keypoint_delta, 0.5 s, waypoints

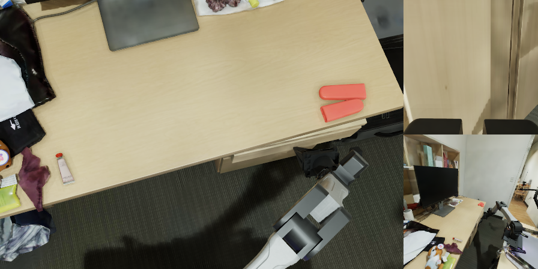R 282 1191 304, -14 67 72, 10 74 -67, 0. Camera 999, 0 96 28, 100 0 0

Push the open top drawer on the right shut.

R492499546503481515502484518
